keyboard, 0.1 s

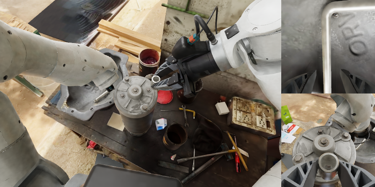R 47 357 223, -73 68 1, 2 0 100, 24. L -202 605 418, -30 82 49, -77 9 -63, 33. Camera 797, 0 89 46, 100 0 0

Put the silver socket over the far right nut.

R> a4 w1 x24
